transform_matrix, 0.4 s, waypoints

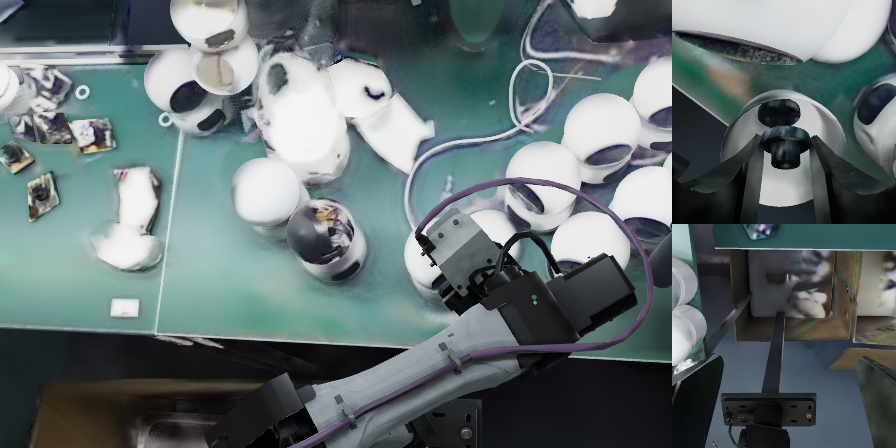R 279 -391 311, 49 -1 -87, -2 -100 0, 87. L 141 212 81, 42 25 -87, 66 -75 10, 30. Camera -2 215 1060, 23 19 -95, 4 -98 -18
right matrix: 0.874 -0.020 0.485 0.279 -0.019 -1.000 -0.006 -0.391 0.485 -0.004 -0.874 0.311; gripper: 0.087
left matrix: 0.627 0.659 0.416 0.141 0.616 -0.746 0.252 0.212 0.477 0.098 -0.874 0.081; gripper: 0.030

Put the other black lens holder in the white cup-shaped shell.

left matrix: 0.655 0.661 0.366 0.142 0.570 -0.750 0.336 0.211 0.497 -0.011 -0.868 0.065; gripper: 0.000
